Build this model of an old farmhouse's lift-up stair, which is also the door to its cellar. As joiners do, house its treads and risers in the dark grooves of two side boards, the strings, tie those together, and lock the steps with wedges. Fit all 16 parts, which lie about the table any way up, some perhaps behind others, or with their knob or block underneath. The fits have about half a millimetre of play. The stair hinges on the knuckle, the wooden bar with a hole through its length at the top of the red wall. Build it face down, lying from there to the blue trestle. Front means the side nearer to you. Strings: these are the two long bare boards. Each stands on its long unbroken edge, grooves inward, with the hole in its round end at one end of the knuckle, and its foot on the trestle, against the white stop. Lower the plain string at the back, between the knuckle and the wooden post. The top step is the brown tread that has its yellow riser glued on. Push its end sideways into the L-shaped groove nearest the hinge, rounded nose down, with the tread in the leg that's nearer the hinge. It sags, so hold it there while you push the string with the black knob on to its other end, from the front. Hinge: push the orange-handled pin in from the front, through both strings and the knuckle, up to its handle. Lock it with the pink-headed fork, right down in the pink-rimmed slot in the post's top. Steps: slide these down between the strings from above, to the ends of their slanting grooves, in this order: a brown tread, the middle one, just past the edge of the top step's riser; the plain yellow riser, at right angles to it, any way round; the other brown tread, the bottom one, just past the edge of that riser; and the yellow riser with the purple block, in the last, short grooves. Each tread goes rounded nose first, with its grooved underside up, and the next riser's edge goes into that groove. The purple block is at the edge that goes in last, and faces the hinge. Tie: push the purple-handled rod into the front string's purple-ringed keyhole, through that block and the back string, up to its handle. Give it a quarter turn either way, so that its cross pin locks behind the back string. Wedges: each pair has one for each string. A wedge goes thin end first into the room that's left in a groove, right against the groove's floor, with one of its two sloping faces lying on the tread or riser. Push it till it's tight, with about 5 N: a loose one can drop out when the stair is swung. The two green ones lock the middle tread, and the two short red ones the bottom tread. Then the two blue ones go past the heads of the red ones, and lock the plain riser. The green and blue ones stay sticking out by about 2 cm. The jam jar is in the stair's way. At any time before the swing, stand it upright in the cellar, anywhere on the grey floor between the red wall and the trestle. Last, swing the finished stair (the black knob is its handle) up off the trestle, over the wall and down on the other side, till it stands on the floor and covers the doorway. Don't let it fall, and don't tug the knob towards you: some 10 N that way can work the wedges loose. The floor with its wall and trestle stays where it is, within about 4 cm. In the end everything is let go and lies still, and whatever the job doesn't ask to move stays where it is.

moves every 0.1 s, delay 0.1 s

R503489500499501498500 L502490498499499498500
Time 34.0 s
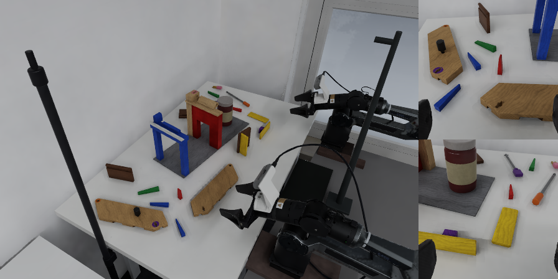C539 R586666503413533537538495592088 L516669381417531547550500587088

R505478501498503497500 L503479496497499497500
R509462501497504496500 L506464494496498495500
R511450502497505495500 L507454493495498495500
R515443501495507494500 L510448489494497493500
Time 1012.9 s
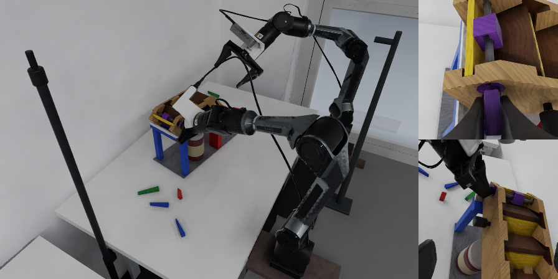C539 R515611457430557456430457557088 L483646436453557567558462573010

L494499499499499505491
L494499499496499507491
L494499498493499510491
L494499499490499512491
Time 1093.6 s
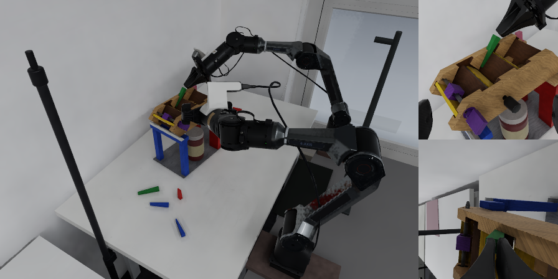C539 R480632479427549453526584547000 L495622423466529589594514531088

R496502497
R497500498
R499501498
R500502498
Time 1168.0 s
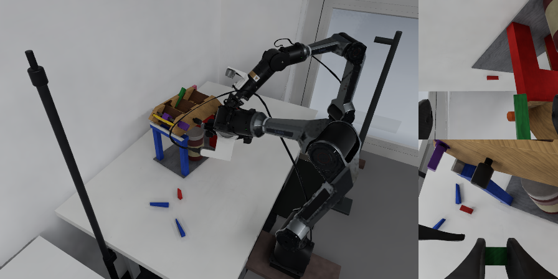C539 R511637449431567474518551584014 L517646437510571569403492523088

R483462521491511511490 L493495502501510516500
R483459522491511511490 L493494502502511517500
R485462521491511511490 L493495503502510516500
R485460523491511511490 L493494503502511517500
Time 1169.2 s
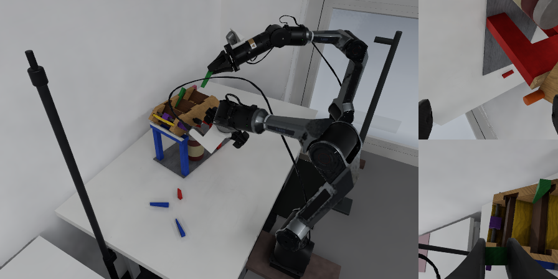C539 R501610467411543485527577558014 L516643437504572569426456551088

R496515519498508497490 L488490504501514524500
R498524512500505494490 L488491504501515524500
R499531510501504492490 L488490504501515524500
R498532509502503492490 L488490504501515525500
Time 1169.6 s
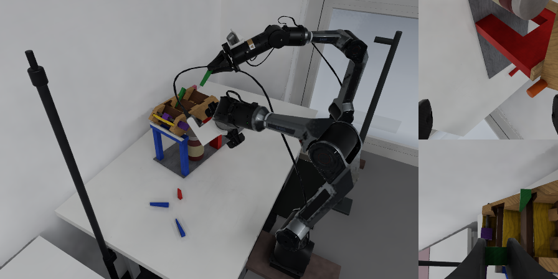C539 R501613472412546490534578552014 L515642437501572569446442561088

R497532507502503492490 L488490504501514525500
R495527504502502494490 L487490504501514525500
R493522500502502497490 L487488504501514526500
R493516499 L487487504501514526500
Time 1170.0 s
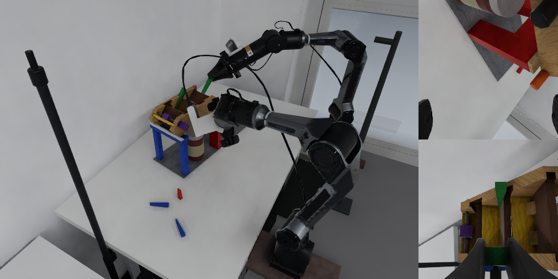C539 R501621473415552492542575551014 L514641436497572569472433569088

R494510500 L487486504500514526500
R494505501 L486486504500514526500
R495503501 L486486504500514527500
R495503501 L486486504500514527500
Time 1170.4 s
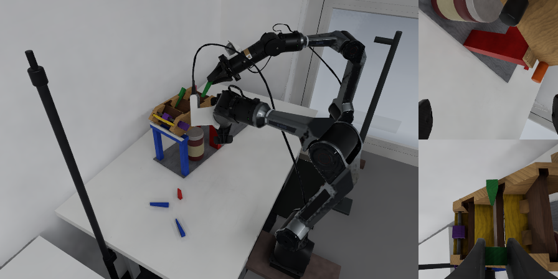C539 R501623473416553493543575551014 L513640436494572569495431572088

R495503501 L486485504501514527500
R495503501 L486484504501514527500
R495504501 L485483504500514528500
R495503501 L485482504500513528500
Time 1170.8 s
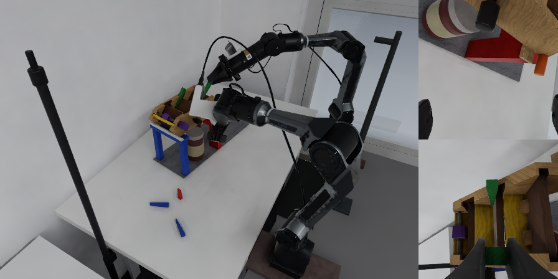C539 R501623473415553493543575551014 L511638436491571570525434571088

R496503501 L485482505500513528500
R497503501 L485482505500513528500
R497503501 L485481505500513528500
R497503501 L484481504500513528500
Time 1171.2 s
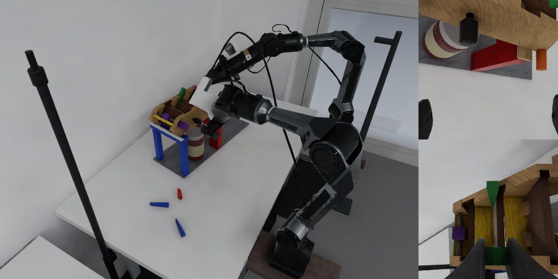C539 R500623473415553493542575551014 L509637436487570570549444566088

R497503501 L485480504500513528500
R497503501 L485480504500513528500
R497502501 L484479504499512529500
R497502501 L484479504499512528500
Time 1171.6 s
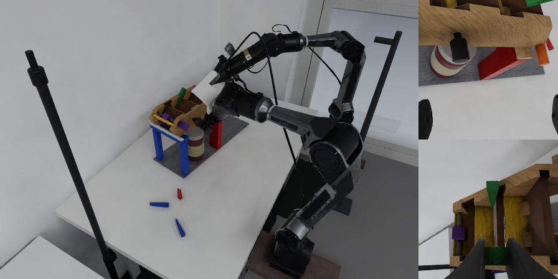C539 R500623473415553493542575552014 L507635435484569570568456559088

R497502501 L485478504500511527500
R498502501 L486480504501508523500
R498501501 L486481504501508522500
R498501500 L486480505501508523500
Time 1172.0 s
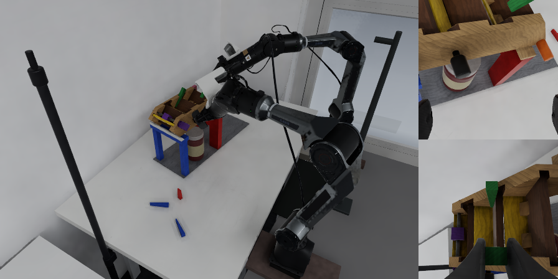C539 R500623473415553493542574552014 L505634435481568571583473549088

R498501500 L487480505501507522500
R498501501 L487482504502504517500
R498501501 L488484503503501513500
R498501501 L489485503503499510500
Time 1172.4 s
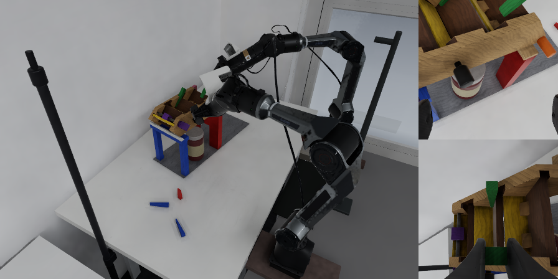C539 R500623473415553493542574552014 L504632435479567571589483542088

R498501500 L489486503503498509500
R498501500 L489486503504498509500
R498501501 L490486503504498509500
R498501501 L490486504504498508500
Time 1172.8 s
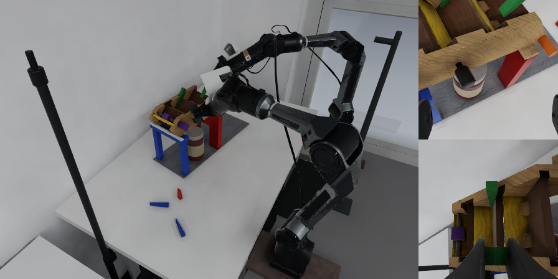C539 R500623473415553494542574552014 L504632435478567571589484542088

R498501501 L490486504504498508500
L490487503504498508500
R498501500 L490487503504498508500
L490487503504498508500
L490487503504498508500
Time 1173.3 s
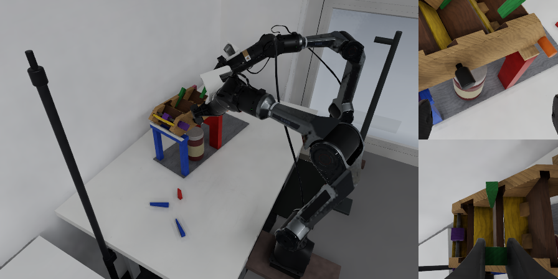C539 R500624473415553494542574552014 L504632435478567571589484542088

L490487503504498508500
L491489503503499507500
L493492502502499505500
L496495501501500503500
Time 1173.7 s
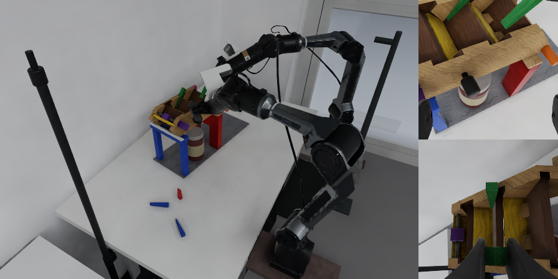C539 R500624473415553494542574552014 L502630436475564573589487543088

L497496501
L497496501
L497496501
L497496501
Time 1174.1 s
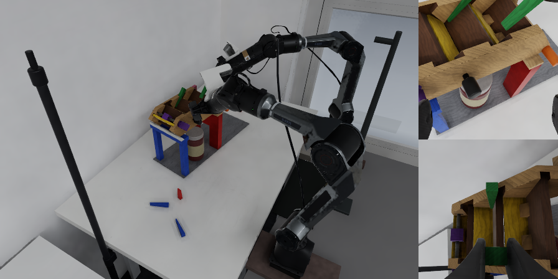C539 R500624473415553494542574552014 L502630436474564573590488543088

L497496501
L497497501
L498498501
hold
hold
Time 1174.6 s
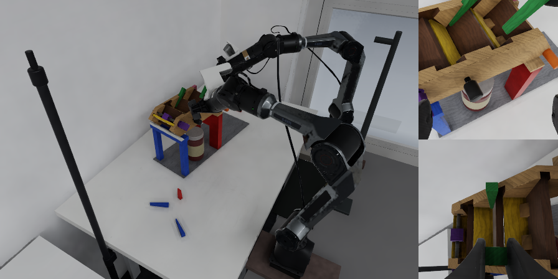C539 R500624473415553494542574552014 L501629436473563573590488543088

hold
L498497500498503506500
L497495500497506511500
L497495501497506511500
L497495501497507512500
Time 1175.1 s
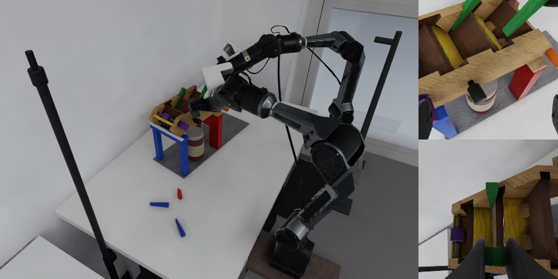C539 R500624473415553494542574552014 L500628436472562573592497539088

L497494501497508513500
L498496501497506510500
L499497500498503505500
hold
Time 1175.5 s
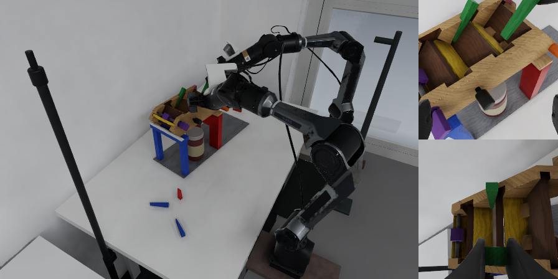C539 R500624473415553494542574552014 L499627436470561574594507532088

hold
hold
hold
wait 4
R499501499
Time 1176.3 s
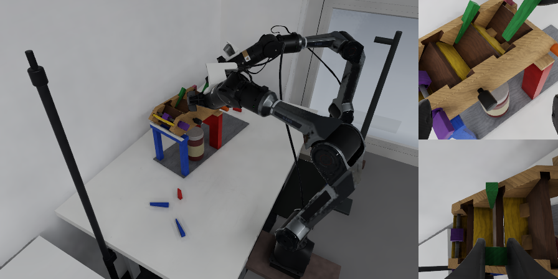C539 R500624473415553494542574552014 L499626436470561573594508532088

R499503498
R498504497500499499490
R497504497
R498504498
R499501498
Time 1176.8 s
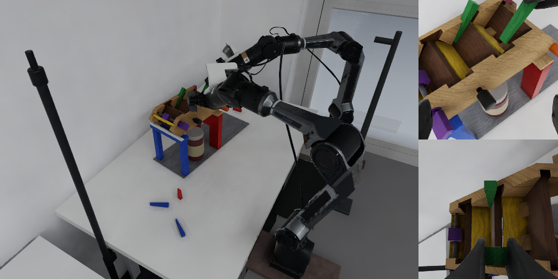C539 R499625472416554494543573553014 L499626436470561573594508532088

R500498498
R500497498
R500497499
R500497499
R500498499
R500498499
R500497499
R500497499
R500497499
R500497499
R500497499
R500498499
hold
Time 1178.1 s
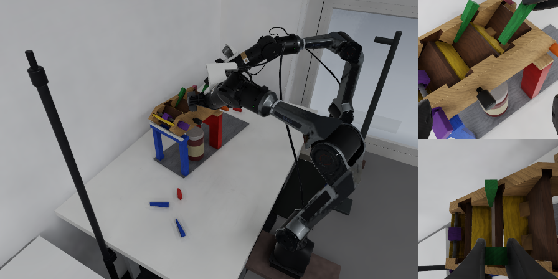C539 R499625472415553493542574553014 L499626436470561573594508532088

hold
hold
R500503498
R499504497
R498506496
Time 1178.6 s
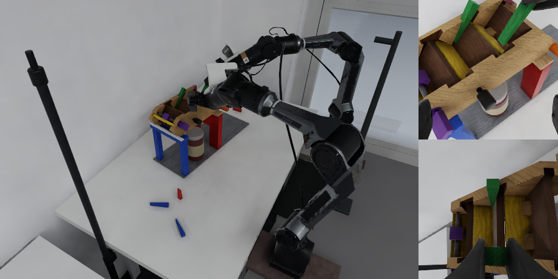C539 R498625472416553493542574553014 L499626436470561573594508532088

R497507496
R496506496
R496506496
R497505496
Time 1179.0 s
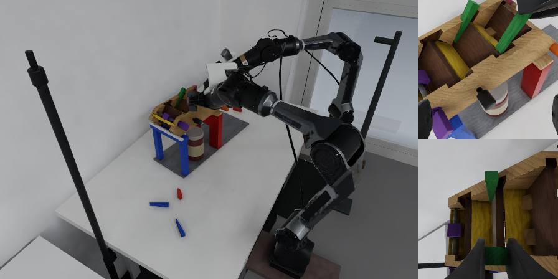C539 R498627469416554493543574552014 L499626436470561573594508532088

R498504496
R499505496
R499506496
R499507495
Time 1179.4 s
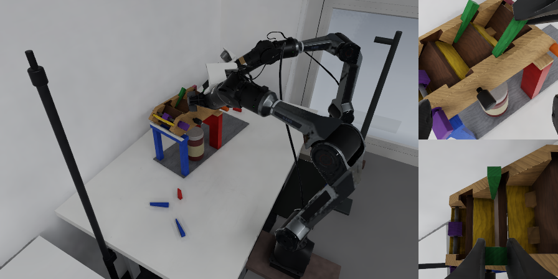C539 R497628468416553493542574552014 L499627436470561573594508532088

R500508495
R499509494
R498509494
R497510493
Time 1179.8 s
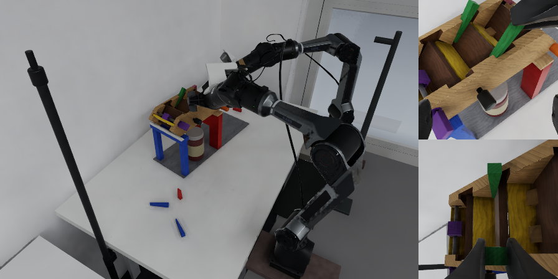C539 R497629467415553493542574552014 L499627436470561573594508532088

R497510493
R497510493
R497509493
R497508493
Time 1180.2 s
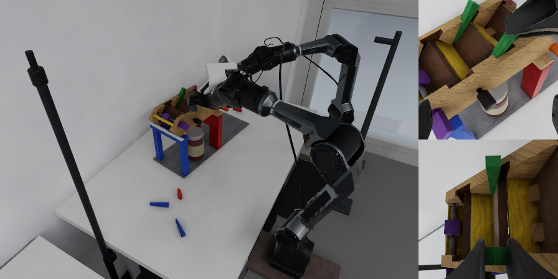C539 R495631465416553494543574552014 L499627436470561573594508532088

R497508493
R498505495
R499503496
R500502498
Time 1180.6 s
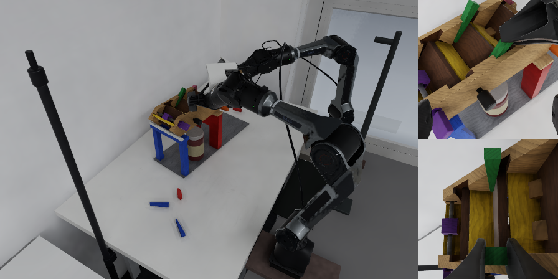C539 R494633464416553494543574552014 L499627436470561573594508532088

R501501498
R501501498
R501502498
R501502499
R501501498
R501501498
R501501498
R501501499
R501501498
hold
R501501499501500500514
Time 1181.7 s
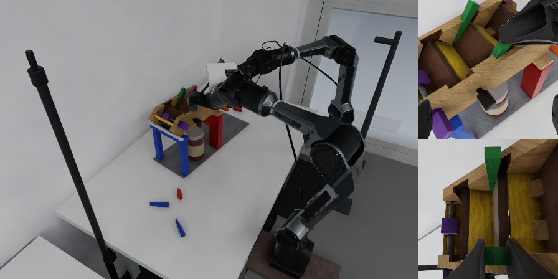C539 R494633464416553494543574552014 L499627436470561573594508532088

R501501499501500500507
hold
R501502502
R501502503
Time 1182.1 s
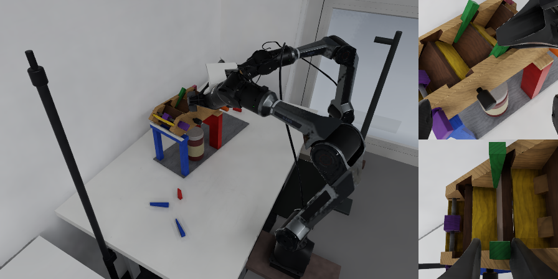C539 R494633463415553493542574552020 L499627436470561573594508532088

R501502503
R501502503
R504500504
R507499504
R510497504
R513495504
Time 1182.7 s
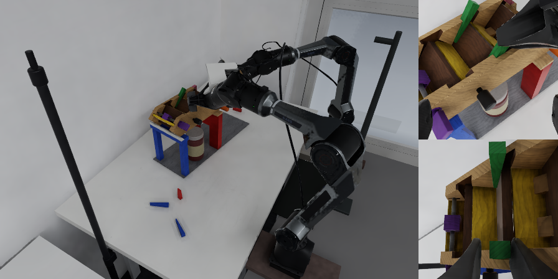C539 R494633462415553493542574552020 L499627436470561573594508532088

R520491505
R525486506
R520488506
R513493505
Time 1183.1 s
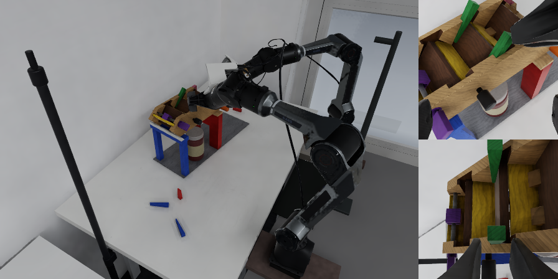C539 R499630463415553493542574552020 L499627436470561573594508532088

R507499504
R505502504
R504502504
R504501505
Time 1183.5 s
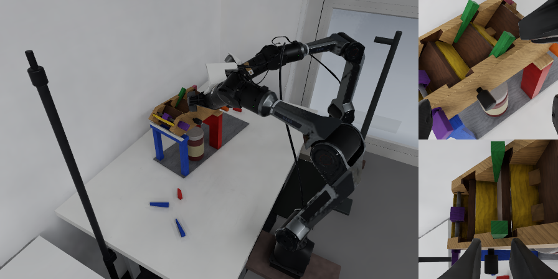C539 R500629463415552493541574552020 L499627436470561573594508532088

R504501505
R504501505
R504501504
R504501504
R504501504
R503500504
R503500503
R502500503
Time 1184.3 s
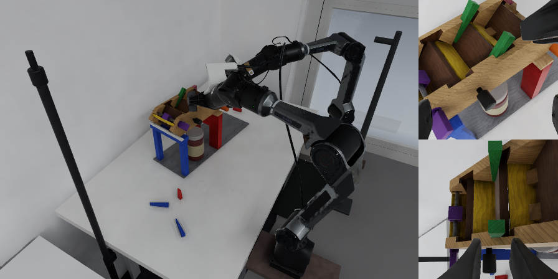C539 R501629463415553493542574552020 L499627436470561573594508532088

R502500503
R502500504
R502500504
R502500503
R503500503
R502500503
R502500503
R504497502498500498480
R505494501496500497480
R507488496492498495494
R507482494490497495500
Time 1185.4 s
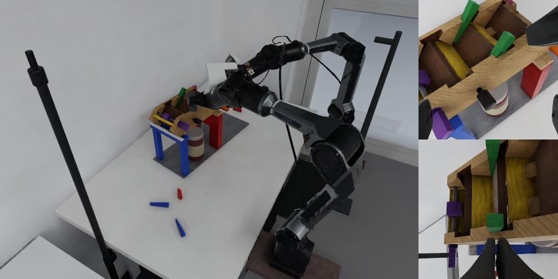C539 R502629462417555491544574551000 L499627436470561573594508532088

R509476489487493496500
R511473484486491496500
R512470481485488497500
R512469478485486498500
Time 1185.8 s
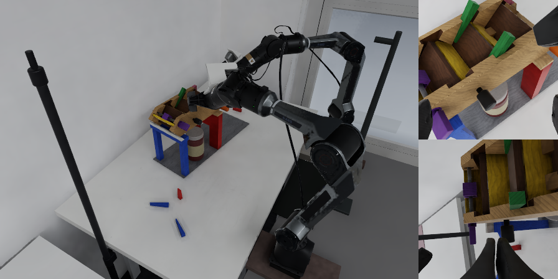C539 R504622456422557475544579544000 L499627436470561573594508532088

R508476483486484499500
R504483488487483499500
R496500501491485499500
R490514510493488498500
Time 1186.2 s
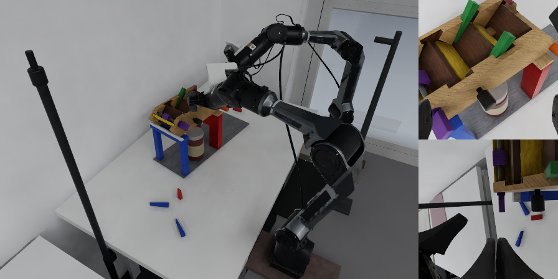C539 R506615453427553457537583541000 L499627436470561573594508532088

R488521513495491497500
R492515508495494497500
R495510506495495498500
R497507505494496498500
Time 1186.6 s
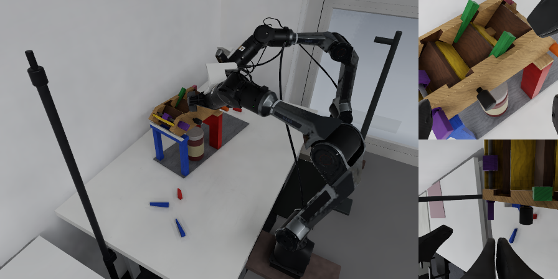C539 R502621458431554451534583543000 L499627436470561573594508532088

R498506505494496498500
R498506503494497498500
R499505502494497498500
R500504501494497498500
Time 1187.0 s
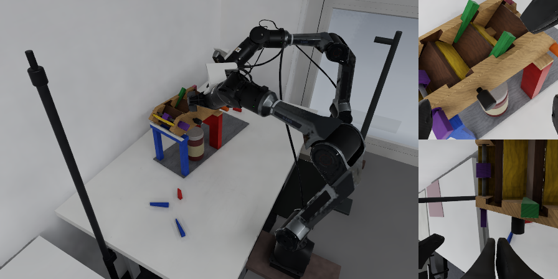C539 R500623461432553450533584544000 L499627436470561573594508532088

R501504501494497498500
R501504500493497497500
R502504499493497497500
R503502497493497497500
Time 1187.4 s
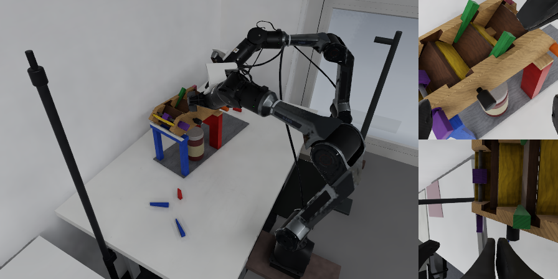C539 R499625463432553450533584544000 L499627436470561573594508532088

R504500495494497498500
R505499494494497498500
R505499494493497497500
R505499494493498497500
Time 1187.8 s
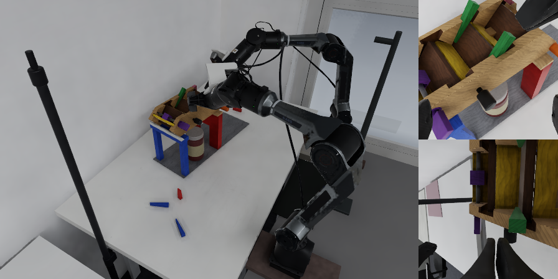C539 R499625463432553449532584544000 L499627436470561573594508532088

R505499494493498497500
R504499494493498497500
R504498494493498497500
R504498494493498497500
R505498494493498497500
R505498494493498497500
R505498494493498497500
R505498494493498497500
R505497494493498497500
R504498495494498498500
R502499496496499499500
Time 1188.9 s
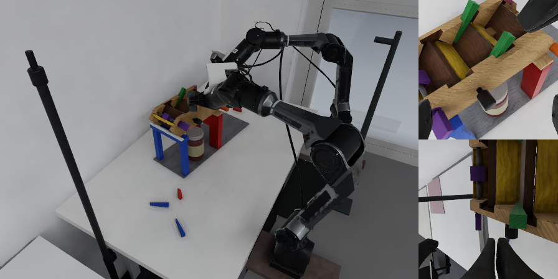C539 R500625462434552447533585542000 L499627436470561573594508532088

R501499497497499499500
R502500497
R502500498
R502500498
R502500497
R502500497
R502500497
R502500497
R502500497
